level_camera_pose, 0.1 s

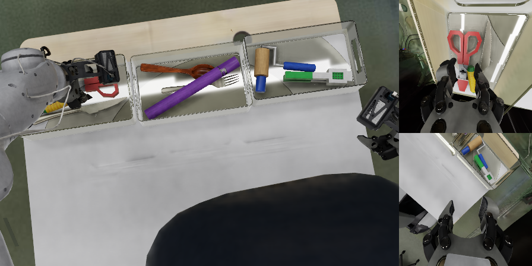R 328 907 159, -45 83 35, 59 -2 80, 60. L -264 1072 278, 19 96 20, 21 16 -96, 38. Camera 1117, 0 99 16, 100 0 0
R582727290455583535559498580060 L434768320519596520521516404038

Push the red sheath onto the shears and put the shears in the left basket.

R582726290455582535559498580060 L433768320518596520521517404039
